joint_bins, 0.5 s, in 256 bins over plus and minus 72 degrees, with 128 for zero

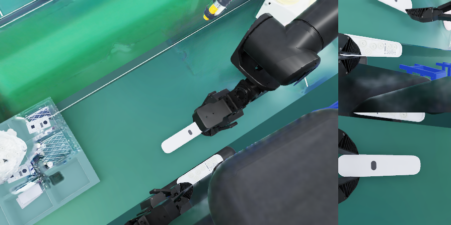R joints 85 -126 -65 -148 -77 52 -9, 206 -67 36, 1 42 -91, 100 -1 0, 35. L joints 64 47 2 -153 -14 15 -51, 78 68 25, -2 -77 -64, -100 1 1, 1. Camera 166 73 739, 17 -11 -98, -54 -84 0

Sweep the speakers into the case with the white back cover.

130 127 131 135 138 124 135 78 104 128 124 133 137 138 120 0
